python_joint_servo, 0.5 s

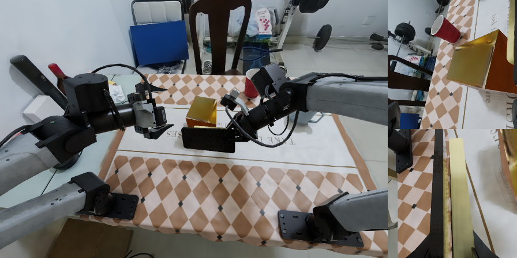R joints 31 85 56 -40 -49 -25, 196 -44 135, -19 76 -62, 85 -19 -50, 24. L joints -26 42 29 -10 22 60, 232 128 208, 60 -71 -36, -66 -19 -73, 97. Camera -79 -3 552, 58 10 -81, 11 -99 -5
right.servo_j([0.547, 1.492, 0.970, -0.693, -0.855, -0.430])
right.gripper.move(0.024)
left.servo_j([-0.448, 0.734, 0.514, -0.178, 0.387, 1.055])
left.gripper.move(0.097)

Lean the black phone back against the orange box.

right.servo_j([0.443, 1.714, 0.864, -0.460, -1.026, -0.749])
right.gripper.move(0.008)
left.servo_j([0.074, 1.012, 0.665, -0.594, 1.046, 1.434])
left.gripper.move(0.098)
